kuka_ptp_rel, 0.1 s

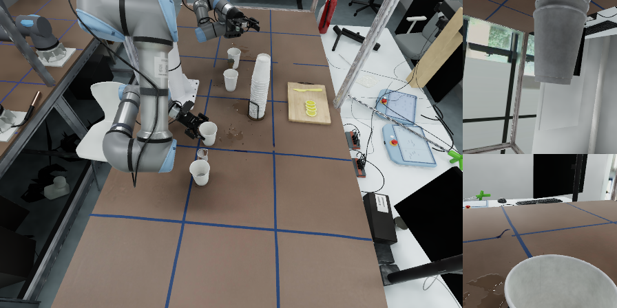R joints -12 -84 117 -143 34 161, 253 -359 72, 86 -36 -38, -38 -92 0, 81. L joints -22 -124 -102 -175 -71 158, 429 -37 442, 56 -83 3, 82 55 -13, 88. Camera 409 -1123 1010, -3 57 -82, 100 7 2

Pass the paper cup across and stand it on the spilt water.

R: GRIP(81.4)
L: GRIP(87.5)
